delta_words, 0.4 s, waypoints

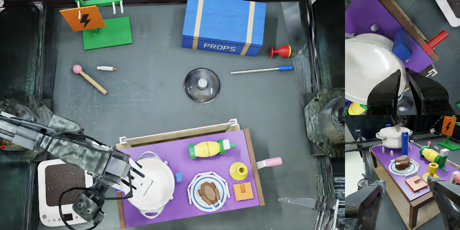R 233 746 -73, -94 9 32, 32 -1 95, 63. L -108 753 27, 4 100 -6, -84 6 54, 5. Camera 949, -1 98 21, 100 1 0

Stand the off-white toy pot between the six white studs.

R right 0 tipaway 0 open 1 L down 5 away 2 tipaway 0 close 5
